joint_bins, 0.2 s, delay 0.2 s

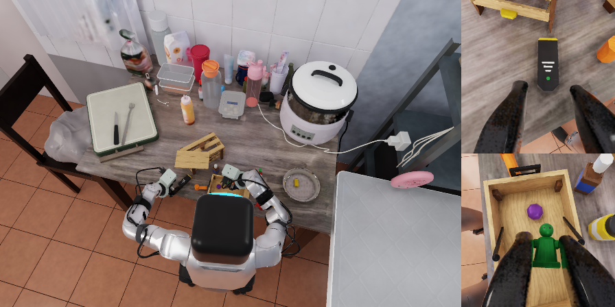R joints -52 -26 38 7 6 61 52, 330 -2 74, 22 57 -79, 94 -35 0, 23. L joints -29 63 -49 24 -53 6 -31, 327 226 38, 57 -45 -69, -62 -78 -1, 39. Camera -176 -20 1191, 51 1 -86, 6 -100 2

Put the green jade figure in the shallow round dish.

144 113 115 108 129 138 122 42 128 128 128 128 128 128 128 130
